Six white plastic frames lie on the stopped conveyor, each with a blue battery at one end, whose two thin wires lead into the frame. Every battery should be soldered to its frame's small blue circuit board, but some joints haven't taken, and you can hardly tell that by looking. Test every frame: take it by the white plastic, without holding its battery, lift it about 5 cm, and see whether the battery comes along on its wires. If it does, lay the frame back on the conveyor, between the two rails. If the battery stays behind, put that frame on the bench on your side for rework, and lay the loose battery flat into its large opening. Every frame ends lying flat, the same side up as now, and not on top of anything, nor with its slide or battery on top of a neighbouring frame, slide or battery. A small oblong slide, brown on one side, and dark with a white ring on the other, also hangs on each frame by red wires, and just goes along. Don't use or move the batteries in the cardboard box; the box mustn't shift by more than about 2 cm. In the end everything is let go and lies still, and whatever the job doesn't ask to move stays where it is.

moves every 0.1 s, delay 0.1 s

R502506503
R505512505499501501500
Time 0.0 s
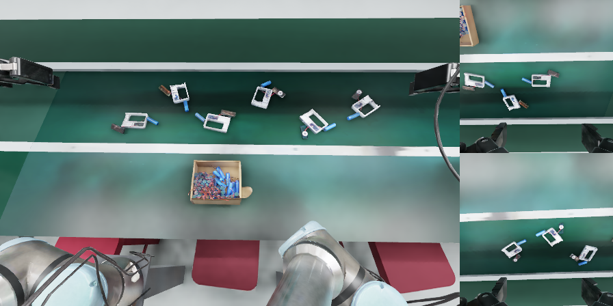C565 R589586322503588548400500506088 L405587330502588547400500504087

R512530513498504502493
R518546520496507504493
R526564527494511506486
R531578533492514508486
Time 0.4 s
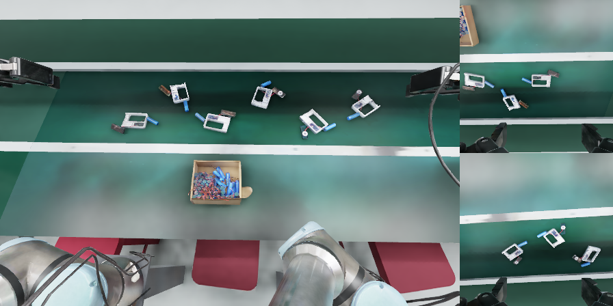C565 R592593325503589546400498510082 L405587330502588547400500504087

R534587537490518509485
R536592539489520509487
R537594542488522510486
R538595544487524510487
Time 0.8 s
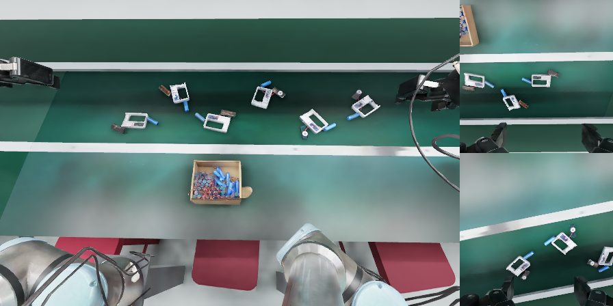C565 R601613334502593538403492525069 L405587330502588547400500504087

R538594547486525509486
R539593549485527509487
R539590553485528508485
R541586556485528507486
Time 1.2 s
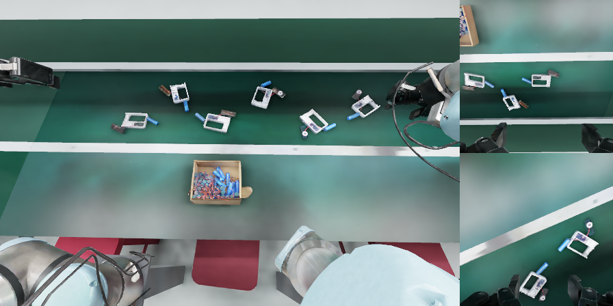C565 R610636346501597526412489546056 L405587330502588547400500504087

R542584560485529507484
R542581563485528506486
R543578568485527505484
R543575571486526504486
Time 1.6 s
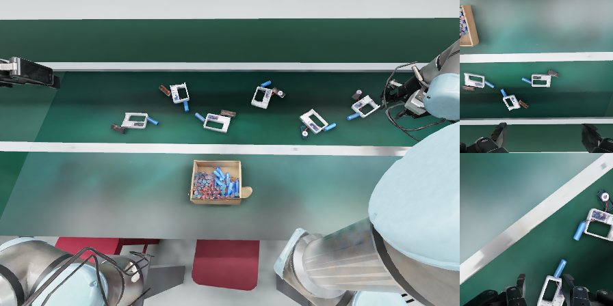C565 R620655360500599513426492566042 L405587330502588547400500504087

R541568570488523502485
R538562568489520502487
R530548555492515501491
R522535543494511500492
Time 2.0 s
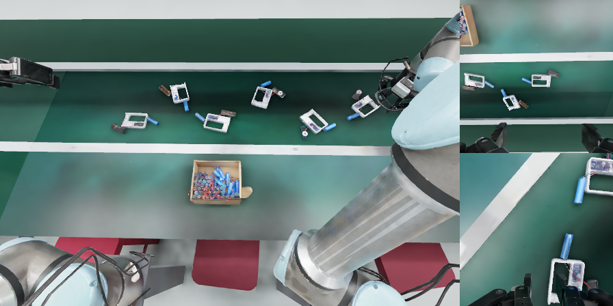C565 R630671377500600503439497579028 L405587330502588547400500504087

R515523529496507500500
R509514519498504500500
R506508511
R503505506
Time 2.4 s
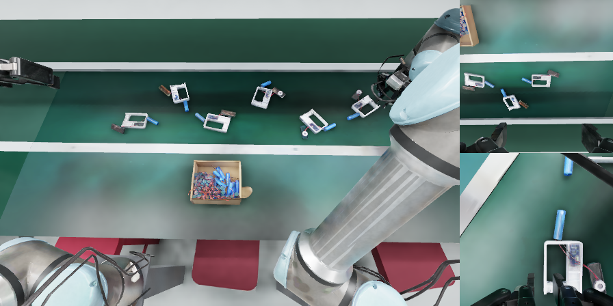C565 R633676383500600500444500583025 L405587330502588547400500504087

R502503503
R501501502
hold
hold
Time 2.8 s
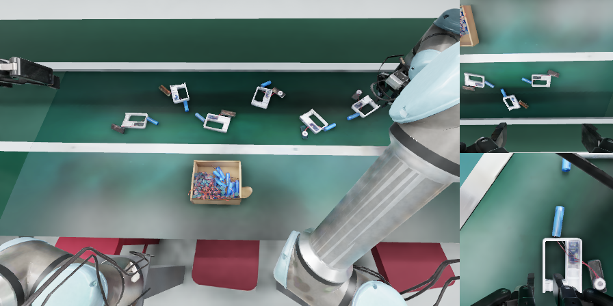C565 R633677384500600500444500583025 L405587330502588547400500504087

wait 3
R497505499
R494510499
R493523499
R491536498
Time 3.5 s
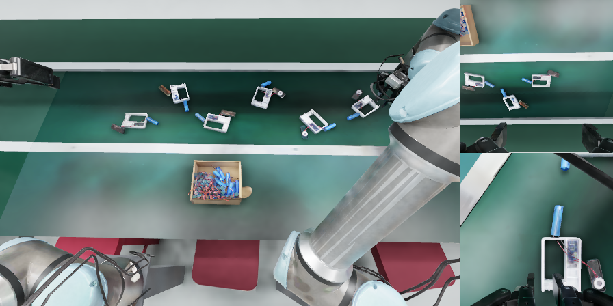C565 R633678384500600500444500583025 L405587330502588547400500504087

R493538498
R495537498
R497530498500499500495
R498525499500499500495
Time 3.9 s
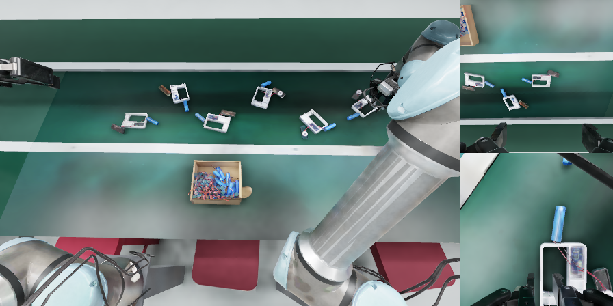C565 R631687384500600500444500583025 L405587330502588547400500504087

R499517499500499500475
R499510499500499500475
R499505499500500500479
R499502499500500500480
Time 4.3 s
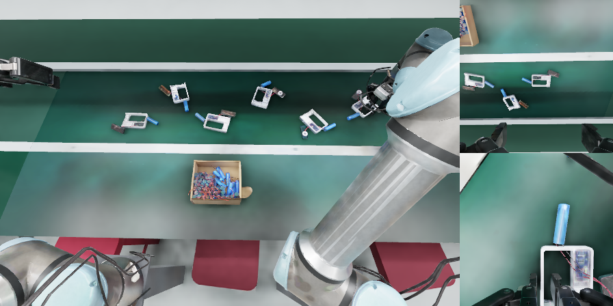C565 R631690384500600500444500583014 L405587330502588547400500504087

R499495499500500500493
R499489499
R499475499
R500461499
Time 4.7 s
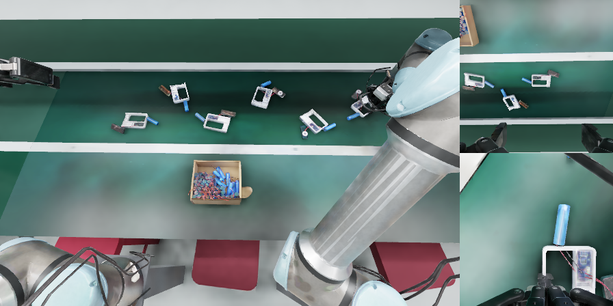C565 R631689384500600500444500583002 L405587330502588547400500504087

R501460500
R501463500
R500472500
R500480500
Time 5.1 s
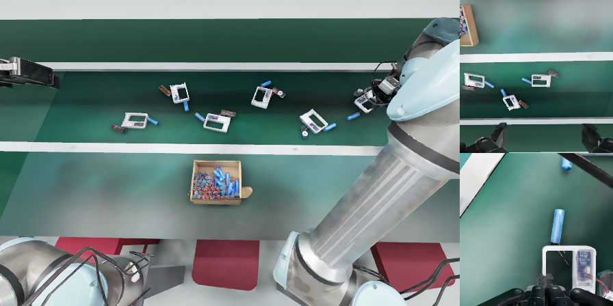C565 R631682384500600500444500583002 L405587330502588547400500504087

R500487500
R501492500
R501495500
R501496500
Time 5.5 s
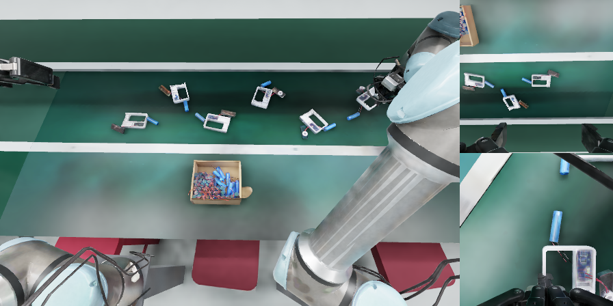C565 R631678384500600500444500583002 L405587330502588547400500504087

R501497500
R500498500
hold
hold
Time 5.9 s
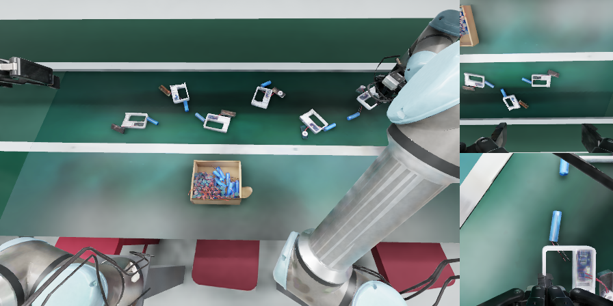C565 R631677384500600500444500583002 L405587330502588547400500504087

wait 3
R500500493
R500500487
R499498468
R499496452
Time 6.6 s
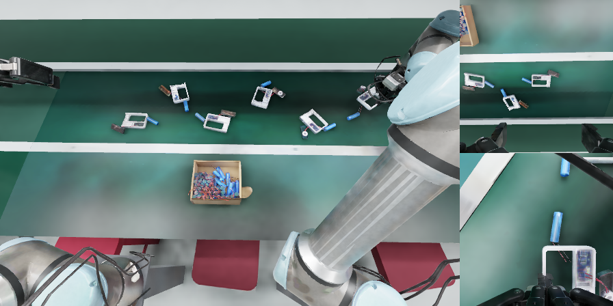C565 R631677383500600500444500583002 L405587330502588547400500504087

R498493431
R497492416
R496492405
R495492399
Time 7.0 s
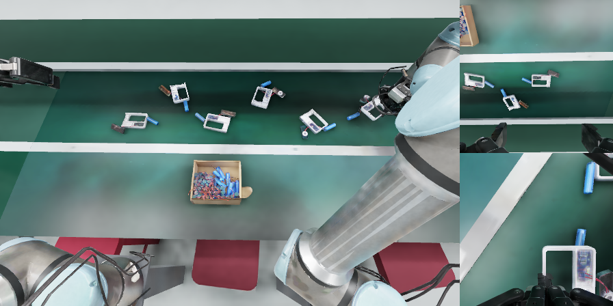C565 R631675365500600500444500583002 L405587330502588547400500504087

R495493395
R495494394501500500498
R495496393
R494498393
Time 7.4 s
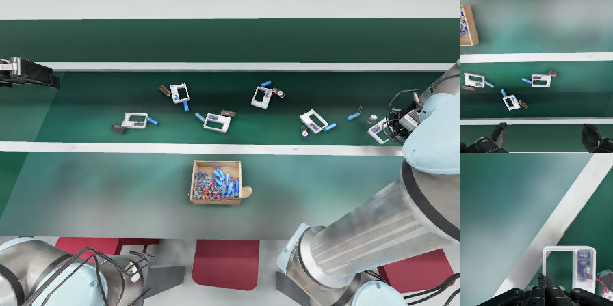C565 R630673340500600501444500583002 L405587330502588547400500504087

R494503394
R494507394501500500498
R494519405
R495529416
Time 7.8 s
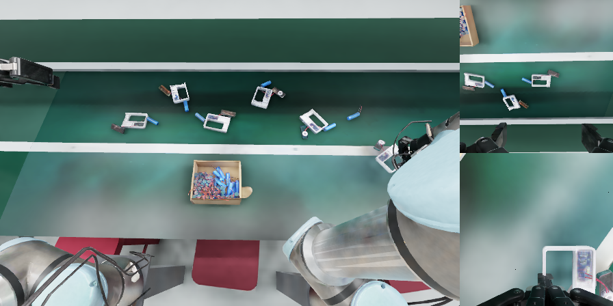C565 R630674315500600501443499582002 L405587330502588547400500504087

R496538440
R496543460
R497538478
R498532488
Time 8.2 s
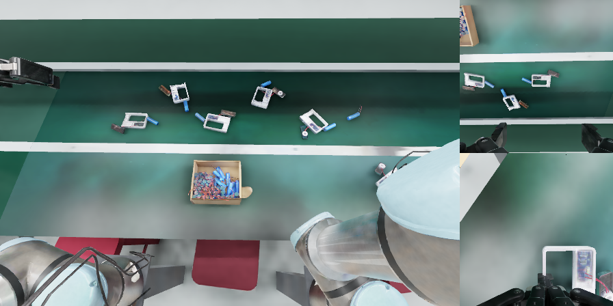C565 R629682301501600502443499582002 L405587330502588547400500504087

R498522494501500501523
R499514497501500501523
R499508499501500501523
R499505499500500500523
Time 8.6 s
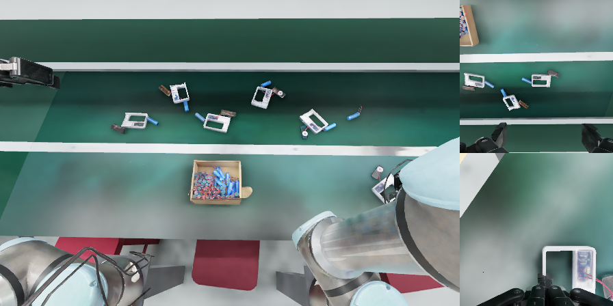C565 R629687300500600502443498582014 L405587330502588547400500504087

R499503500500500500511
R499502500
hold
hold
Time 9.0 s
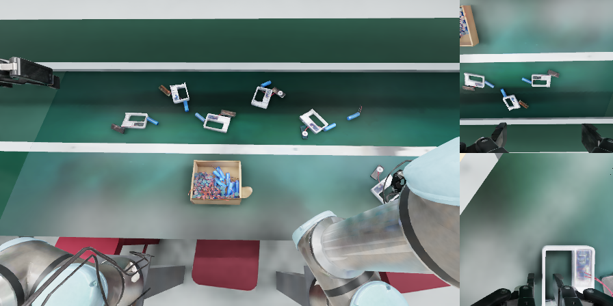C565 R629688300500600503443498582025 L405587330502588547400500504087

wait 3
R500493500
R500486500
R499473507500501500500
R500461515
R496462539500503500500
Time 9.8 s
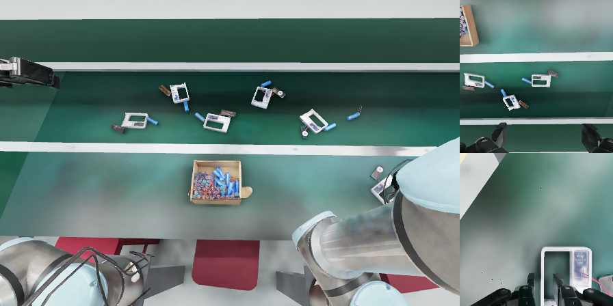C565 R628685300500600502444498583025 L405587330502588547400500504087

R493466560500504500500
R490477580499505500500
R487487594499505500500
R485494602499506500500
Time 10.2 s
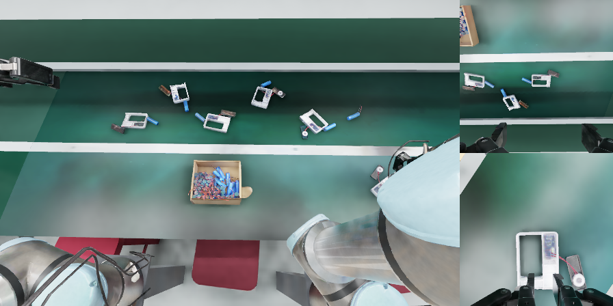C565 R627678312500600502446498584025 L405587330502588547400500504087

R484499606499506500500
R484502608499506500505
R484503609499506500505
R483504610499506500506
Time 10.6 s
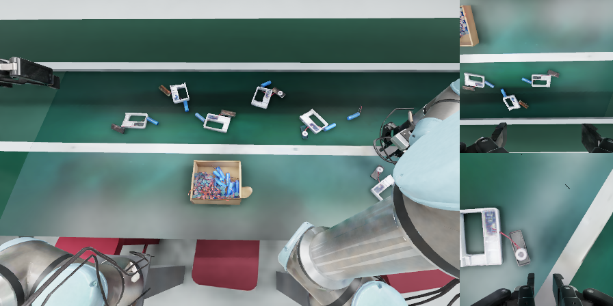C565 R623677340500600501451499587025 L405587330502588547400500504087

R483504610499506500506
R484504604499505500500
R485504597500504500500
R488503576
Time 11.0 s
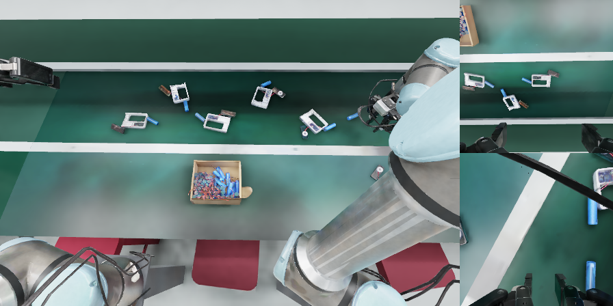C565 R619678365500600500455500589031 L405587330502588547400500504087

R491502557
R494501538
R497501525
R498500515
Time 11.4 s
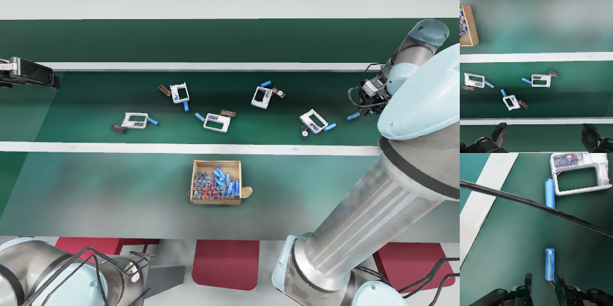C565 R617679377500600500456500590031 L405587330502588547400500504087

R500500509
R500500505
R500499503
R500499502
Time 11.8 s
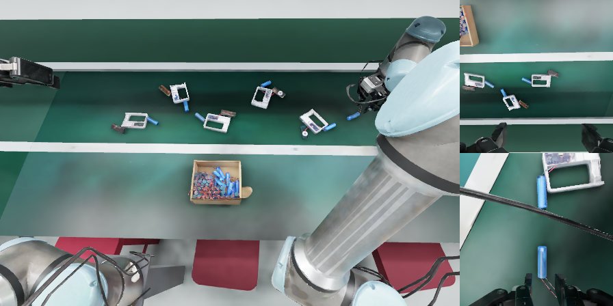C565 R616679380500600500456500590031 L405587330502588547400500504087

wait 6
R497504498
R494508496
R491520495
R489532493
